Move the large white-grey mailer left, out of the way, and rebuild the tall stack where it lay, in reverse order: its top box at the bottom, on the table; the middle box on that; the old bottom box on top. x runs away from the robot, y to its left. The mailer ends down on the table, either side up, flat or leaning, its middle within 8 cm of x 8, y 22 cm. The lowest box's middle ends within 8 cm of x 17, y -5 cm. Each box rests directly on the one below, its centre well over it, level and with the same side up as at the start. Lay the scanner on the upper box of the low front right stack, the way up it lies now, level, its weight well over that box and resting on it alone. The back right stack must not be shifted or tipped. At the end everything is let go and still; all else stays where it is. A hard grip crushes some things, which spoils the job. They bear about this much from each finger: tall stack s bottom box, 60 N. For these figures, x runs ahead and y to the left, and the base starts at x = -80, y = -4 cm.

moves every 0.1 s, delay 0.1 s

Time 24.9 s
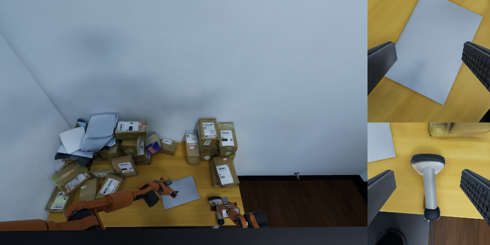C549 R551762330496588547600500509072e579652226 L484769354536588532567500426072e426638284 E500548

R500512503497498500500 L502508505
R500514502496498500500 L501511504500502500500
R501515503496499500500 L500512503
R501516502496499500500 L500513503499501500500
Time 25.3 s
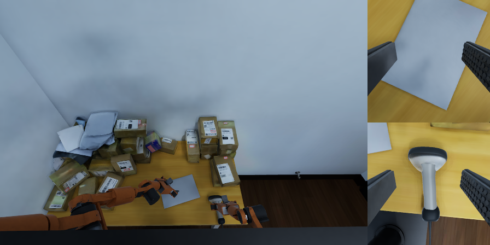C548 R555762330495591542599500512072e584652230 L489767355536588532566500425072e432635286 E500548

R501514503496498500500 L501512503
R501515503496498500500 L500513503e503514500
R501512503497499500500 L500510502500501501500e504511500
R500512502 L501510501
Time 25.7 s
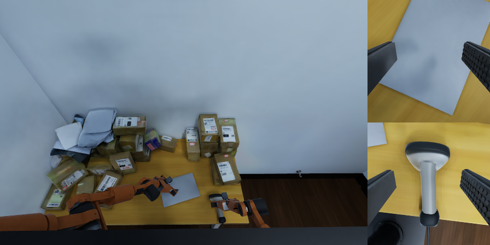C548 R555760330494593536599501515072e584651232 L488765354536588531565500424072e430634285 E500548

R500513501 L501512501
R501514501 L501512501
R500513501 L500511501
R500512501499500500500 L500510501
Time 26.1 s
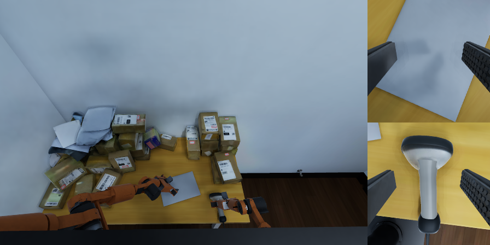C549 R553762330494593535599501515072e583652234 L487766354535588531565500424072e429635285 E500548

R500511500 L500510501
R500510501 L500509501
R500507501 L500506501e515492509
R501505500 L502503502
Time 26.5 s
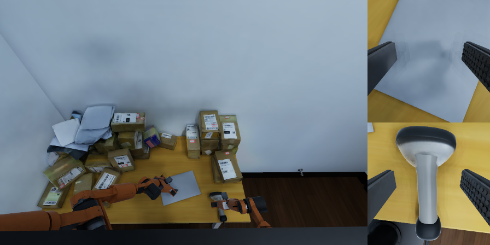C548 R554764331494594534599501515072e583653237 L487768356535589531565501424072e432634288 E500548

R500507500 L501505501
R500507500 L500506500
R500506501 L500506500
R500506500 L500506500
